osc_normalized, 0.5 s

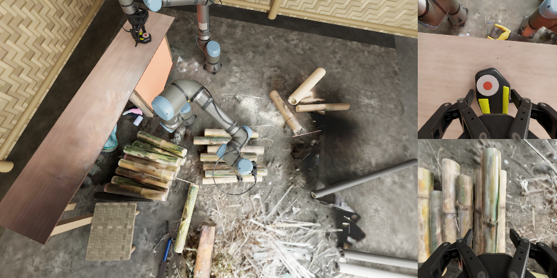R 542 -578 188, 8 3 -100, 42 -91 0, 88. L -394 -27 431, 0 0 -100, 17 -99 0, 87. Camera 394 -732 1230, -11 26 -96, 92 39 0

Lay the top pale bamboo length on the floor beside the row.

[0.026, 0.005, -0.435, 0.000, -0.001, -0.016, -1.00, -0.006, 0.001, 0.484, 0.000, 0.000, 0.000, -1.00]
